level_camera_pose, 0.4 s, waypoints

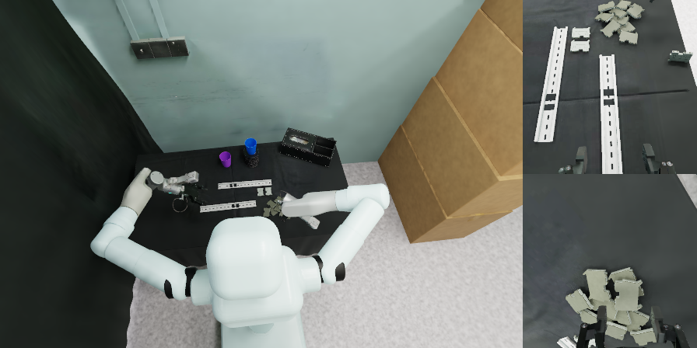R 97 1264 538, -2 97 25, -52 20 -83, 47. L -302 1179 598, 70 71 8, 11 0 -99, 59. Camera 1336, -2 85 52, 100 2 0
R524816384498597525448520417047 L424795400570571508511500401059

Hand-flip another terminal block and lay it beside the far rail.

R520814381487597523453514413047
